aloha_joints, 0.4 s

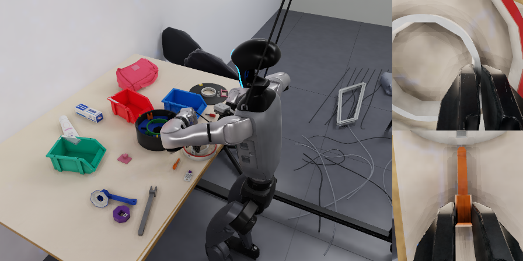R joints -8 -76 25 -24 30 12 47, 181 -115 16, 9 71 -70, 99 -12 0, 10. L joints -84 45 -85 -17 -1 6 -71, 184 42 27, -24 -9 -97, -37 93 1, 4. Camera -285 827 881, 40 -66 -64, -85 -52 0
[-1.464, 0.790, -1.475, -0.304, -0.013, 0.113, -1.237, 0.05, -0.134, -1.329, 0.429, -0.427, 0.525, 0.217, 0.813, 0.12]

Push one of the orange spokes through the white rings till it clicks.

[-1.465, 0.790, -1.470, -0.306, -0.015, 0.117, -1.238, 0.00, -0.137, -1.330, 0.424, -0.428, 0.527, 0.203, 0.814, 0.00]
